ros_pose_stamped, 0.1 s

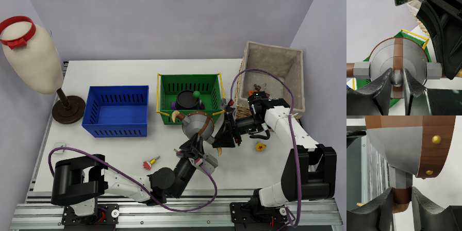R 211 -148 170, -6 93 -37, 87 -13 -47, 24. L 194 -81 233, 82 -54 19, -39 -77 -51, 15. Camera -162 3 941, 53 0 -85, -1 -100 0
right_pose: {position: {x: 0.2112, y: -0.1483, z: 0.1696}, orientation: {x: -0.705, y: -0.436, z: -0.264, w: 0.494}}
right_gripper: {position: 0.0239}
left_pose: {position: {x: 0.1939, y: -0.0810, z: 0.2333}, orientation: {x: 0.537, y: -0.340, z: 0.771, w: 0.017}}
left_gripper: {position: 0.0150}

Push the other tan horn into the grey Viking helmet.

right_pose: {position: {x: 0.2132, y: -0.1445, z: 0.1754}, orientation: {x: -0.692, y: -0.432, z: -0.282, w: 0.505}}
right_gripper: {position: 0.0000}
left_pose: {position: {x: 0.1876, y: -0.0880, z: 0.2238}, orientation: {x: 0.536, y: -0.359, z: 0.763, w: 0.027}}
left_gripper: {position: 0.0000}
